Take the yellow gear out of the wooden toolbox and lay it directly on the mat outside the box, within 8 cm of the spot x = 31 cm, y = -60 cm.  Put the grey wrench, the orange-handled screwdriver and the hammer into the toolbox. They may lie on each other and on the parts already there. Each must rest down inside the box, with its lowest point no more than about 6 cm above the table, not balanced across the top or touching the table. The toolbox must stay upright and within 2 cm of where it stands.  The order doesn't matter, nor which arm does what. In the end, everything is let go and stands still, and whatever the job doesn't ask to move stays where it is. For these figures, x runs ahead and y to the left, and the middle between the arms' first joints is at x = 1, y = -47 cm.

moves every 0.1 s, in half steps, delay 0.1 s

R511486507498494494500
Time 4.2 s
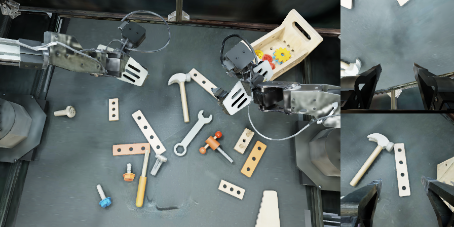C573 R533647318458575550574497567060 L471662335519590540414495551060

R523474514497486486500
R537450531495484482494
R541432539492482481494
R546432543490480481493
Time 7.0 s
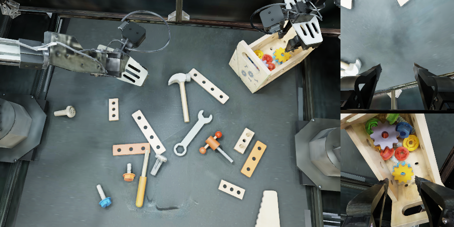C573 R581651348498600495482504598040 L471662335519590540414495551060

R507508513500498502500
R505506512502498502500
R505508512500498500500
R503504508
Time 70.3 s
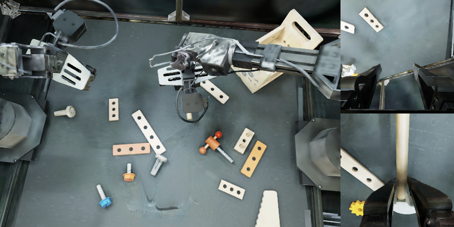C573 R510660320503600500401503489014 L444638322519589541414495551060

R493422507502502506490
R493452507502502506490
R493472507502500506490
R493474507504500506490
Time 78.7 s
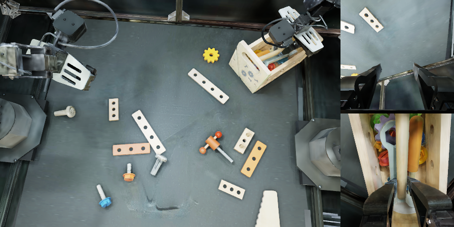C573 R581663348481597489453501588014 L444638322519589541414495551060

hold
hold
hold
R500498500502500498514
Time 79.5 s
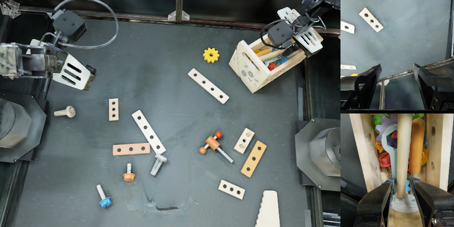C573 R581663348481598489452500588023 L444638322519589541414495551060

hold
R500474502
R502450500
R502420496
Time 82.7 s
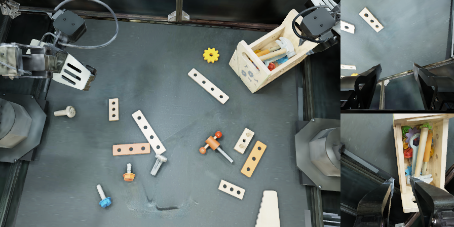C573 R586636335481598490452500588023 L444638322519589541414495551060

done
